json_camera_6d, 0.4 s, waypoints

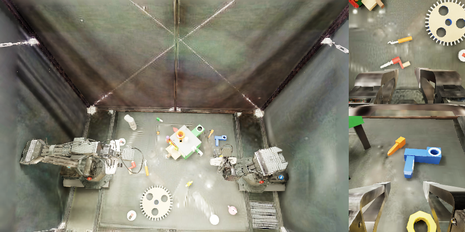R 280 217 1243, -7 -51 86, 100 -4 6, 47. L -255 226 975, 28 43 86, -2 89 -45, 24. Camera 1250, 1 -44 -90
{"right": {"position": [0.280, 0.217, 1.243], "rotation": [-0.008, -0.858, -0.514, 0.998, -0.043, 0.056], "gripper": 0.047}, "left": {"position": [-0.255, 0.226, 0.975], "rotation": [0.958, -0.109, -0.263, -0.020, 0.895, -0.446], "gripper": 0.024}}

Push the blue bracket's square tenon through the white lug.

{"right": {"position": [0.284, 0.217, 1.244], "rotation": [-0.028, -0.850, -0.527, 0.998, -0.058, 0.040], "gripper": 0.046}, "left": {"position": [-0.255, 0.226, 0.975], "rotation": [0.958, -0.111, -0.264, -0.020, 0.895, -0.447], "gripper": 0.024}}
